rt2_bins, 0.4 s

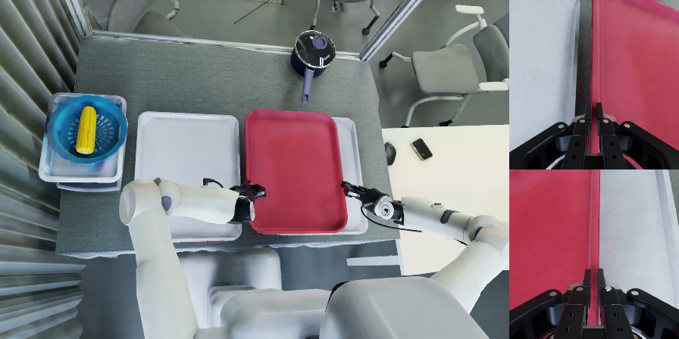R 400 -337 114, 57 28 -77, -1 -94 -34, 9. L 404 7 114, 57 -28 -77, -1 -94 34, 9. Camera 151 201 1140, 28 -20 -94, -5 -98 19

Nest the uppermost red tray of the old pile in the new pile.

0 129 82 127 128 128 128 255 128 83 126 128 128 128 255
